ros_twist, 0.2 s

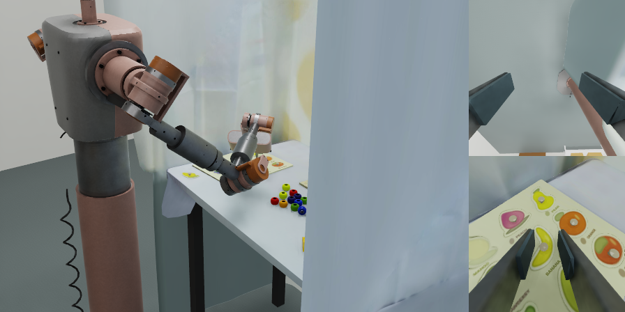R 570 43 36, 45 55 -70, 77 -64 0, 27. L 446 414 90, -3 0 -100, 3 -100 0, 78. Camera -524 -1581 860, 49 78 -39, 85 -53 0

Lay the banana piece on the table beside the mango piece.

right_twist: {linear: {x: -0.005, y: 0.010, z: -0.048}, angular: {x: 0.00, y: 0.00, z: 0.00}}
right_gripper: {position: 0.024}
left_twist: {linear: {x: 0.000, y: 0.000, z: 0.000}, angular: {x: 0.00, y: 0.00, z: 0.00}}
left_gripper: {position: 0.078}
